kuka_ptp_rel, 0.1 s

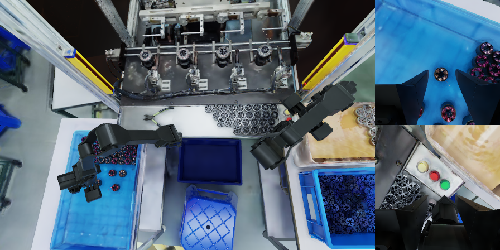R joints -51 45 38 -83 -4 0, 59 -278 223, 5 5 -100, -78 -62 -7, 43. L joints 116 120 62 -2 0 0, -198 626 91, -22 45 -87, 90 43 0, 45. Camera -187 64 1022, 28 11 -95, 3 -99 -11

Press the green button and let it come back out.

R: PTP_REL {A1 -1.41, A2 0.24, A3 -0.47, A4 0.07, A5 -0.13, A6 0.11}
R: GRIP(43.5)
L: GRIP(44.4)
